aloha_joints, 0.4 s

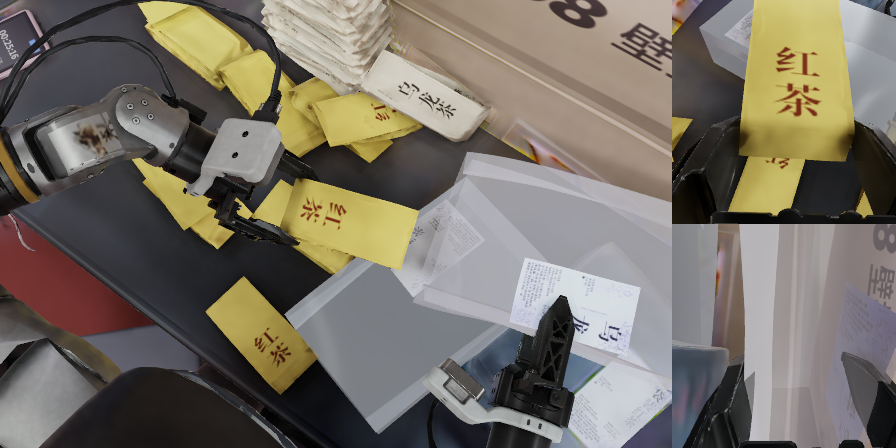R joints 18 -13 2 -34 -77 -14 10, 282 -118 132, 96 29 -1, -1 6 100, 50. L joints -4 85 -6 -23 -56 18 -51, 232 126 117, 25 -80 -54, -95 -31 3, 59. Camera 103 -12 697, 23 17 -96, 59 -81 0
[-0.072, 1.483, -0.110, -0.398, -0.977, 0.317, -0.882, 0.72, 0.314, -0.229, 0.027, -0.601, -1.348, -0.247, 0.166, 0.61]

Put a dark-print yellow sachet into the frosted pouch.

[-0.339, 1.370, -0.266, -0.512, -1.007, 0.556, -0.710, 0.22, 0.314, -0.229, 0.027, -0.601, -1.347, -0.247, 0.166, 0.11]
